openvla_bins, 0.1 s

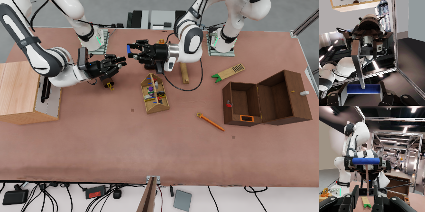R -172 -215 670, 96 -26 -5, 21 87 -44, 30. L -134 -249 626, -96 6 -29, 19 87 -45, 58. Camera 936, 0 -32 -95

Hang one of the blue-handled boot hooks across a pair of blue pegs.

128 128 128 128 128 128 87 128 128 128 128 127 127 49
